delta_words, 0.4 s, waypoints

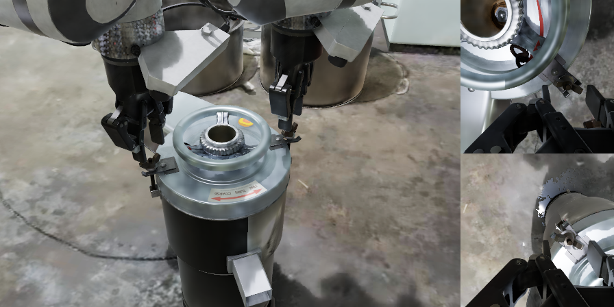R 92 435 593, 0 100 0, -46 0 -89, 44. L -129 434 519, 0 100 0, -46 0 -89, 44. Camera 428, -1 66 76, 100 1 0

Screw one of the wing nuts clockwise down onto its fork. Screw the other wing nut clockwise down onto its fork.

R down 1 near 5 ccw 42 tipleft 1 close 1 L left 1 down 4 near 5 ccw 41 close 1
